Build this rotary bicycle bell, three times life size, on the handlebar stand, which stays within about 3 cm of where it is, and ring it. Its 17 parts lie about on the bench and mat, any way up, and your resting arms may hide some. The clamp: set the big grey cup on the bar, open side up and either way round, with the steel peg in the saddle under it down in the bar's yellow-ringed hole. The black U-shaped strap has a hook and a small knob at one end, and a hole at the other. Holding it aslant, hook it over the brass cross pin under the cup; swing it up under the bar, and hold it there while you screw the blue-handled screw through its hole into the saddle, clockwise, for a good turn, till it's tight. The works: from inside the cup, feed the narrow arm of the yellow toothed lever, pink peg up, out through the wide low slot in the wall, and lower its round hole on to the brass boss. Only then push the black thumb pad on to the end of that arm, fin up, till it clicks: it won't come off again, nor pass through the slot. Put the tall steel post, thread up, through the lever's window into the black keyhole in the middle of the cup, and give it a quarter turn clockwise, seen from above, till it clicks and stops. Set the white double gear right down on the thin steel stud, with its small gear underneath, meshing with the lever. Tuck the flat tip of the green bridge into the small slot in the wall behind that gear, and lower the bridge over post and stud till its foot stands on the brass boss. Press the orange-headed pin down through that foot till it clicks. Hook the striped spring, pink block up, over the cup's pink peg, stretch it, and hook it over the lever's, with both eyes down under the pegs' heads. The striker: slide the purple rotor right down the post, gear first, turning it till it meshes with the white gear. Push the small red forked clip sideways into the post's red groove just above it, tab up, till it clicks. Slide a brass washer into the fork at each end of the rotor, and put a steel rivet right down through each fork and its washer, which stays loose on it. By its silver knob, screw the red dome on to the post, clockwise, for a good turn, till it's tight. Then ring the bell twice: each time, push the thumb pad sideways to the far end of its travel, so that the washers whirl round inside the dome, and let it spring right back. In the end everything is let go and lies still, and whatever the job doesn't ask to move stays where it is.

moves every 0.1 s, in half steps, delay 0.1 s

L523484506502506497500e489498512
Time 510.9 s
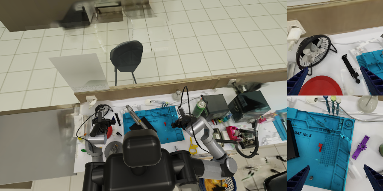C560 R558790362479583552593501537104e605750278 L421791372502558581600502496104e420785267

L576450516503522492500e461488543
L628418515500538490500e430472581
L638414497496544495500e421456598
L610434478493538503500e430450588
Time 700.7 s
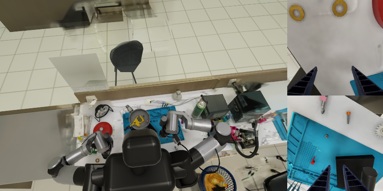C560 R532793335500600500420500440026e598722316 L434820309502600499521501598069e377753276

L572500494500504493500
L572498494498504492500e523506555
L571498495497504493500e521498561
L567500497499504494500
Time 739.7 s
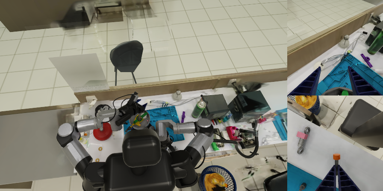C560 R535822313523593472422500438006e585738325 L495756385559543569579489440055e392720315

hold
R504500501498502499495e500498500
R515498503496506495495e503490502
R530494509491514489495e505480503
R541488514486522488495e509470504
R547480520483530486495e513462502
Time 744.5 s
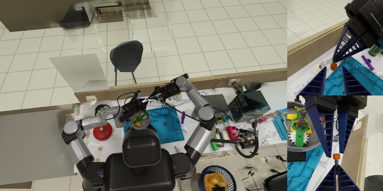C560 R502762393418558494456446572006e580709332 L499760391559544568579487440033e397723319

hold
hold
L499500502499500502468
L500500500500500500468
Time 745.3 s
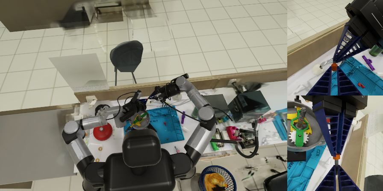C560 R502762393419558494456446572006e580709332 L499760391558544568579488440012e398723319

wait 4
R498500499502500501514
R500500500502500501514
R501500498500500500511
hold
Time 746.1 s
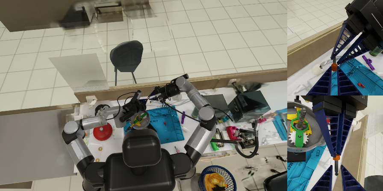C560 R502762393418557494457446572019e580709332 L499760391558544568579488440012e397723319

hold
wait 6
R517494497501498498500e505496496
R547482491502496497500e516486487
R556478492505496496500e520484485
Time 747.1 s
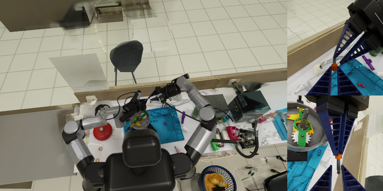C560 R508760391419559493454446570019e581708331 L499760391558544568579488440012e397723319

R532488500e510492492
R506498499
hold
hold
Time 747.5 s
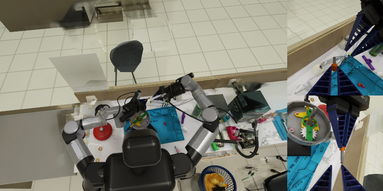C560 R510759391420559493454445570019e583706330 L499760391558544568579488440013e397723319

hold
R503506499e500502500
R515526493500498493500e504504498
R533552484501496484500e512504493
R547576474503494478500e519506486
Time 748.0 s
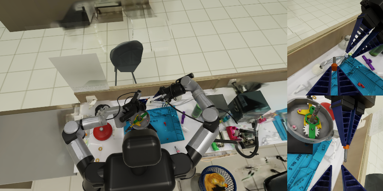C560 R515766389425566493448448568019e585707328 L499760391558544568579488440013e397723319

R562594462504492473500e525506481
R575608450503490468500e530506477
R587614441505486465500e534506472
R592614430506480463500e536506469
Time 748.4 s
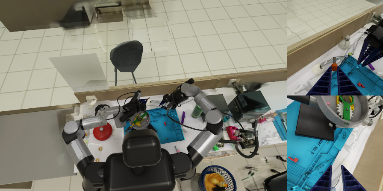C560 R531788380444582490431460560019e591707323 L499760391558544568579488440013e397723319

R599612420508476464500e536504464
R599606412509472465500e537502460
R597596404508468467500e537500457
R584584398508464471500e535498456
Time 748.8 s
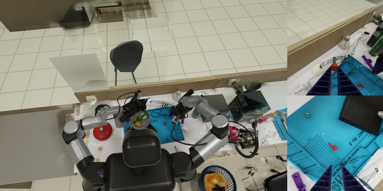C560 R552808363469595489411476540019e599707315 L499760391558544568579488440013e397723319

R573572397510462475500e532496454
R557558396508458481500e530494453
R541546397506458487500e527492453
R527534400508460491500e524490454
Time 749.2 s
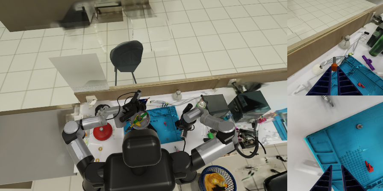C560 R564819344486599490401487510019e604706306 L499760391558544568579488440013e397723319

R511524403508460496500e520486453
R494514409506462502500e517486458
R484508417507466505500e513486463
R479502425507472505500e511488466
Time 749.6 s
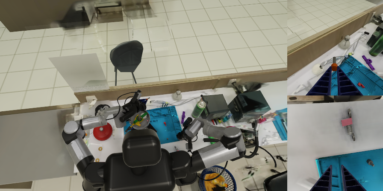C560 R564822328488599494402487482019e608703297 L499760391558544568579488440013e397723319

R475496434504476505500e508488471
R475494449503480507500e506490477
R479494464503484507500e504492483
R488498475501492503500e502496489
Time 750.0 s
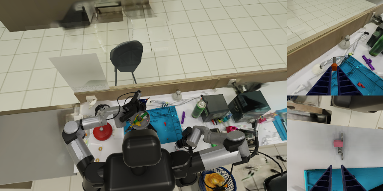C560 R559821319485599495406484469019e609702293 L499760391558544568579488440013e397723319

R496500488e499498497
hold
hold
hold
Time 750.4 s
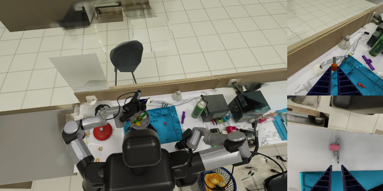C560 R559821318485599495406484469019e609701293 L499760391558544568579488440013e397721319

hold
L476502503489504512490
L453502504480508523490
L445488506482508526490
L452492492481508528490
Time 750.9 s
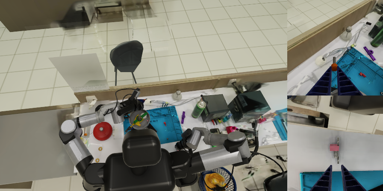C560 R559821318485599495406484469019e609701293 L491761389554562557577491437012e397711318

L459494479481508528490
L462494471479508527490
L464498464479510527490
L467496460479510527490
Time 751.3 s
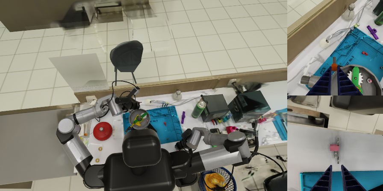C560 R559821318485599495406484469019e609701293 L482762382542581542574496433013e400702318

L473496455478510526490
L477496455479508527490
L481498453479508527490
L483502450479510527490
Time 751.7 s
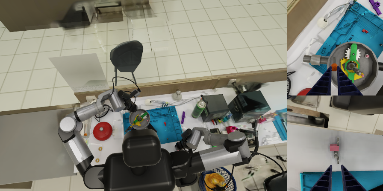C560 R559821318485599495406484469019e609701293 L477762372529592527571498429013e405698320

L488504450479510527490
L495506448476510527490
L501508452478510526490
L504510459483508522490
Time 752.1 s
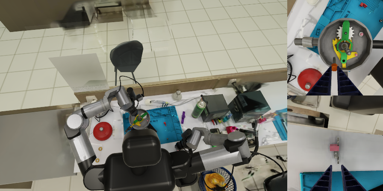C560 R559821318485599495406484469019e609701293 L475763362512599509566499424013e414696323

L504510466489506517490
L504514481493504510490
L501518491495502507490
L500520493
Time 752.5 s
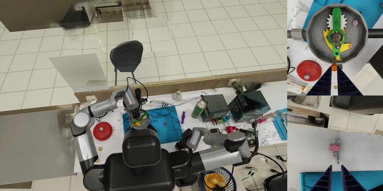C560 R559821318485599495406484469019e609701293 L476767357503600503563500423013e420696325

L499518494498500503490
L501516496498502503490
L502514497
L501514496498502503490
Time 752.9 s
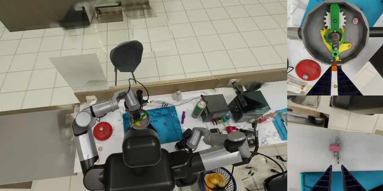C560 R559821318485599495406484469019e609701293 L476769356502600501563500422013e421697325

L501514496
L501510496
L498506499
hold
